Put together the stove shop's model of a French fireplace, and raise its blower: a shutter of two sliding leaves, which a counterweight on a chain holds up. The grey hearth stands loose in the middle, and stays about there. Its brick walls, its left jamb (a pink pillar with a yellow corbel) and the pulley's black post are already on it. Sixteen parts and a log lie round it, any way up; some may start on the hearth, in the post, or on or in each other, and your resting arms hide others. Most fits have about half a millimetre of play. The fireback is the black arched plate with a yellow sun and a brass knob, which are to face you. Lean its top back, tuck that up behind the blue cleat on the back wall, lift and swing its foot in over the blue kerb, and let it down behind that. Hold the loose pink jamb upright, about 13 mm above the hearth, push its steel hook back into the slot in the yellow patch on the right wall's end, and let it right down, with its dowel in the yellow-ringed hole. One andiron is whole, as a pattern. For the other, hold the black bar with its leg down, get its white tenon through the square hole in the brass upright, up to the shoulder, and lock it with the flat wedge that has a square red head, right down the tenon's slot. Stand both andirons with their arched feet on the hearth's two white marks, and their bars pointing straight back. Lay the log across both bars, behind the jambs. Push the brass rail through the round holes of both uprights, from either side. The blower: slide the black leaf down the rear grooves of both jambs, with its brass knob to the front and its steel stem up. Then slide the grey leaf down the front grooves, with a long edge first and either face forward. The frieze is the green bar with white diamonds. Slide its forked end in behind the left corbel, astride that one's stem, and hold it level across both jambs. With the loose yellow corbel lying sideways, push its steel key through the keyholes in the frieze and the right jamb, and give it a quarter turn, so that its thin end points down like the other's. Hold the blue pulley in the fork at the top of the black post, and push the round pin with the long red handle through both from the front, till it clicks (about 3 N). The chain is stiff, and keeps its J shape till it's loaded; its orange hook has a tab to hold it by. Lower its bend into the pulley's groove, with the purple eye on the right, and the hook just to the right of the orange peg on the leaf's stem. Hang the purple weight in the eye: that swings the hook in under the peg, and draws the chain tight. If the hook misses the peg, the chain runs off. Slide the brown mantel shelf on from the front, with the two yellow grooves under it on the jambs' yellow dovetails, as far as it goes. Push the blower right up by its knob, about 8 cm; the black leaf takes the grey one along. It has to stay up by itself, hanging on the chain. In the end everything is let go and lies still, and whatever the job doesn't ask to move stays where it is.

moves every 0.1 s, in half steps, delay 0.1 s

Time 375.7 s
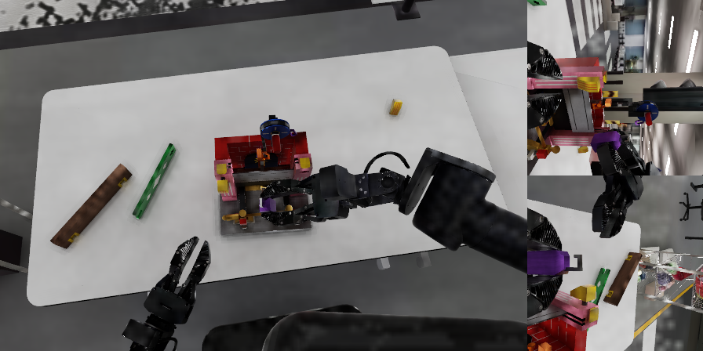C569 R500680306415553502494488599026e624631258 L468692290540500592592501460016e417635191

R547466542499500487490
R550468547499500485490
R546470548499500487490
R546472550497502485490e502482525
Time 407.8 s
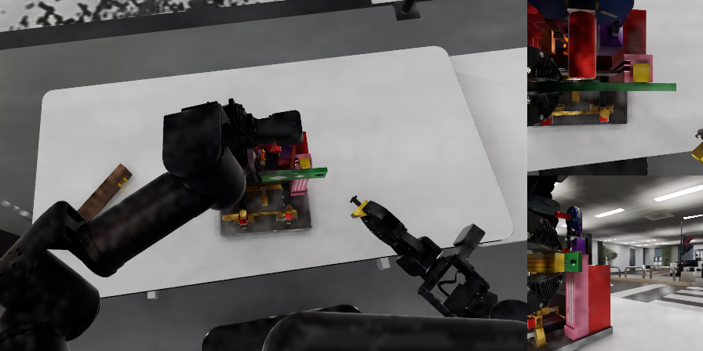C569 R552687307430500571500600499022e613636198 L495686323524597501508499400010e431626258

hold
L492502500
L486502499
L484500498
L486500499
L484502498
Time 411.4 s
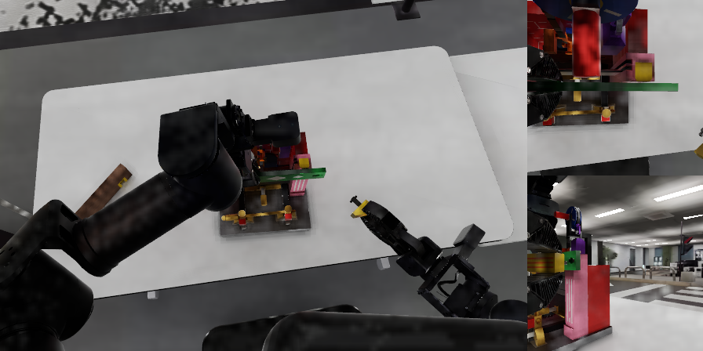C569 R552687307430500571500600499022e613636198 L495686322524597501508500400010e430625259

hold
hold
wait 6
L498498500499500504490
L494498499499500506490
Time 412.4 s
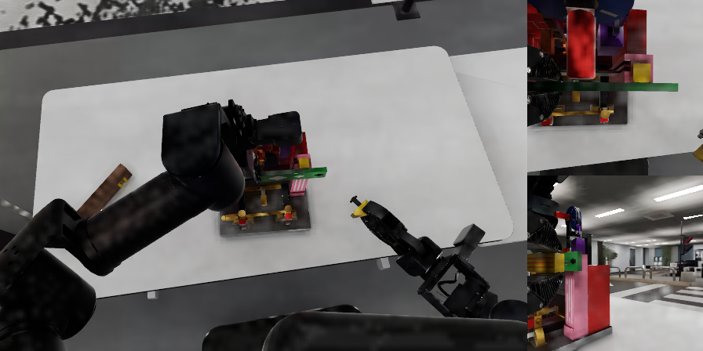C569 R552687307430500571500600499022e613636198 L495686323523597502508500400010e431625259

L496498499
hold
hold
hold
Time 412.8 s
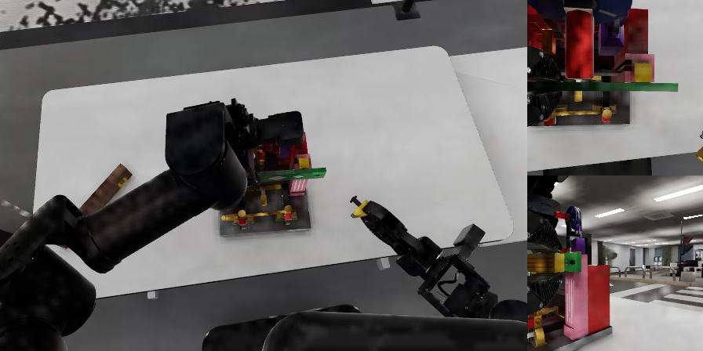C569 R552687307430500571500600499022e613636198 L495686323521598501508499400010e431624260

L494500501
L488500499
L484500498
L484500498
L486500499
L482502500
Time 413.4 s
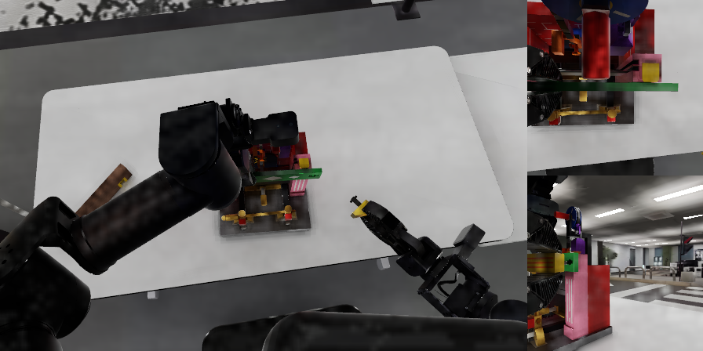C569 R552687307430500571500600499022e613636198 L492686322521598501508499400010e429624259

L500500500500500500490
hold
hold
hold
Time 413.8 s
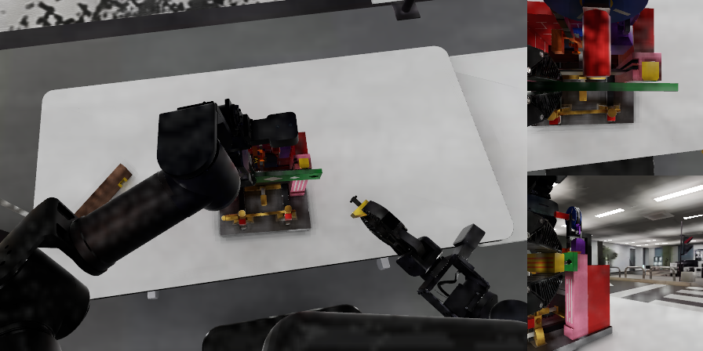C569 R552687307430500571500600499022e613636198 L492686322521598501507499400010e429624259

hold
L492500500
L488500499
L484500500
L500500500500500500490
L500500500
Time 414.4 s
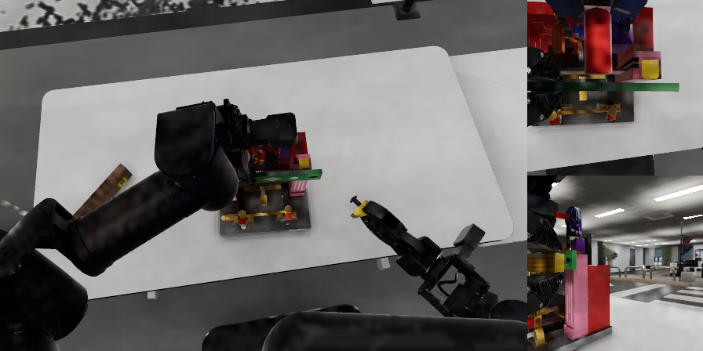C569 R552687307430500571500600499022e613636198 L492686322522598501506500400010e429624259

hold
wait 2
L494500501
L490500500
L485500501
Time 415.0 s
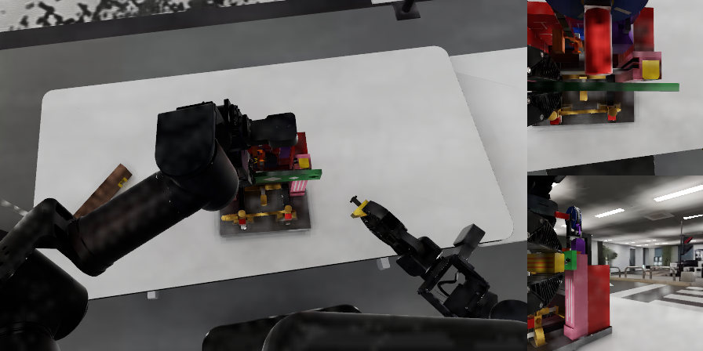C569 R552687307430500571500600499022e613636198 L492686322522598501506500400010e429624259

L482500500
L500500500500500500490
L500500500
hold
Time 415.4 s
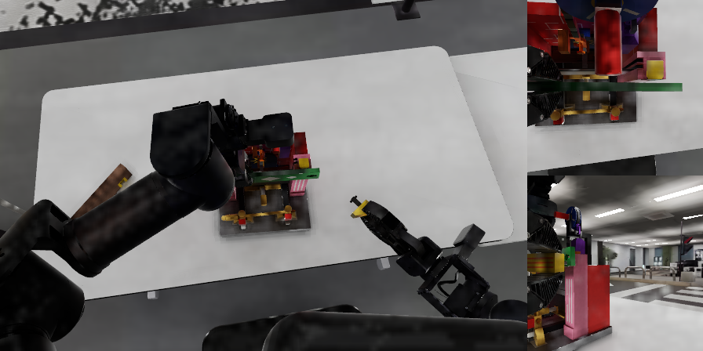C569 R552687307430500571500600499022e613636198 L491686322522598501506500400010e428623258

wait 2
L506500499
L512502501500498500490
L514502501
L514502501
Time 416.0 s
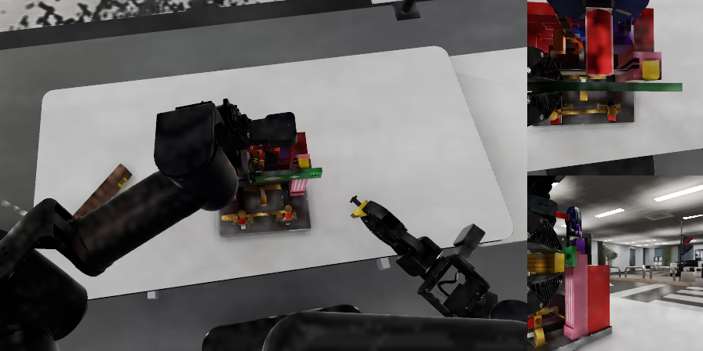C569 R552687307430500571500600499022e613636198 L492686322522598501506500400010e429624259

L514504501500498502490
L512504503
L508502502
hold
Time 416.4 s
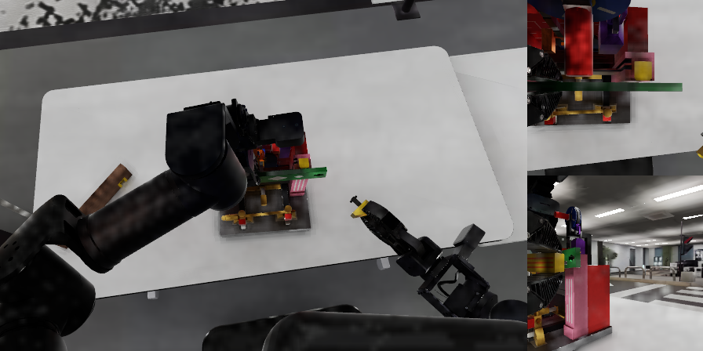C569 R552687307430500571500600499022e613636198 L495686322521598501507499400010e431624260

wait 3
L500500498
L499500498500498502490
hold
hold
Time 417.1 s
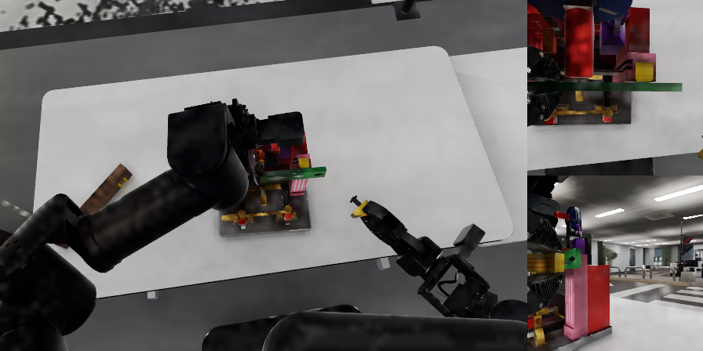C569 R552687307430500571500600499022e613636198 L494686322520598501508499400010e431624260

hold
hold
L494500499
L488500499
L484500498
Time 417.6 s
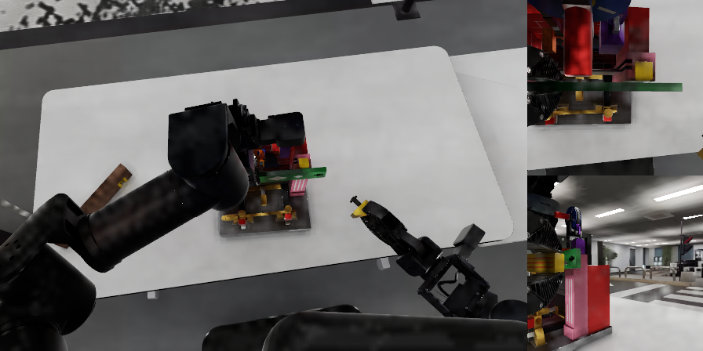C569 R552687307430500571500600499022e613636198 L494686322520598501508500400010e431624260

L484502498
L484502496
L484502496
L484502496
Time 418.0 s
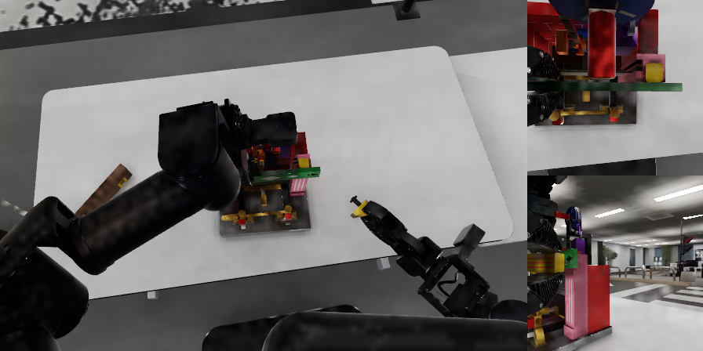C569 R552687307430500571500600499022e613636198 L491686322520598501508500400010e429623259

L484502498e484490498
L500500500500500500490
L500500500
hold
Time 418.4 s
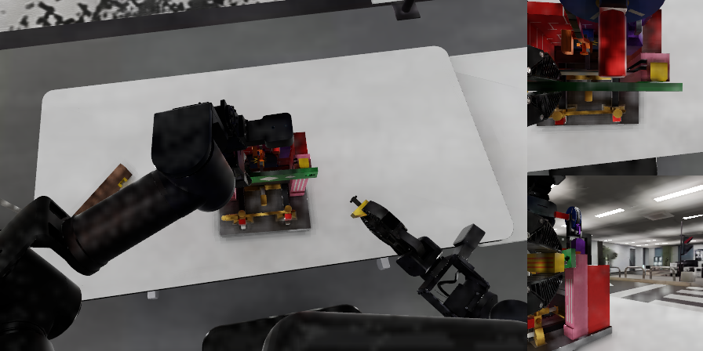C569 R552687307430500571500600499022e613636198 L490686322520598501508500400010e427622259

hold
hold
L494500499
L490502500
L486502499
